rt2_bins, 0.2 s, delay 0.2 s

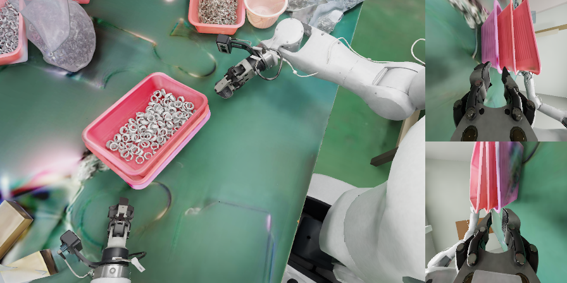R 473 -164 109, 47 84 -28, -5 -29 -96, 21. L 528 245 112, 52 -79 -33, -9 -43 90, 21. Camera 299 188 793, 15 -28 -95, -88 -48 0

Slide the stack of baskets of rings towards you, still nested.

0 136 140 121 128 128 128 214 135 113 121 128 128 129 212
